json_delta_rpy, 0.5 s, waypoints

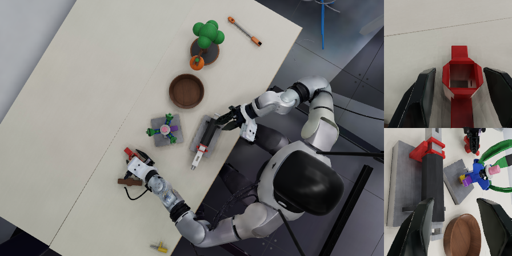R 233 -25 133, 42 73 -54, 73 8 68, 43. L 430 239 32, 85 -11 -51, -13 -99 0, 44. Camera 293 65 1083, 2 -3 -100, -83 -56 0

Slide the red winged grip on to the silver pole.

{"right": {"position": {"x": 0.3, "y": -0.1, "z": 0.2}, "rotation": {"roll": -0.4, "pitch": -0.3, "yaw": -0.1}, "grip": 0.54}, "left": {"position": {"x": 2.1, "y": 0.5, "z": -1.7}, "rotation": {"roll": 0.6, "pitch": -0.2, "yaw": -0.4}, "grip": 0.24}}
